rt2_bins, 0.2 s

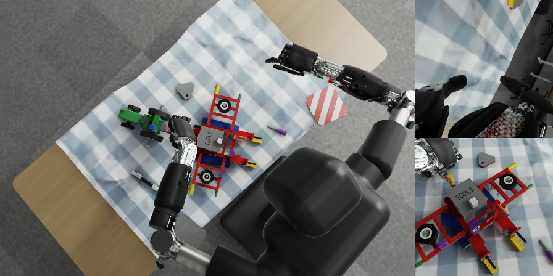R 393 -286 141, 65 33 -68, 53 44 72, 42, tips 16 18 146, -1 83 140, -2 40 81, -17 39 79, -33 39 78. L 467 97 85, 37 17 -91, 43 -90 1, 37, tips 6 21 147, 21 82 137, 14 40 79, 28 40 75, 44 41 72. Camera 292 112 1104, 7 -7 -99, -70 -72 0

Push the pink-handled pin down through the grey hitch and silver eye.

0 128 128 128 128 128 128 129 128 128 128 128 128 128 128 128 128 128 128 128 128 128 128 133 133 126 129 129 126 178 128 131 128 128 126 128 128 128 128 128 128 128 128 128 128
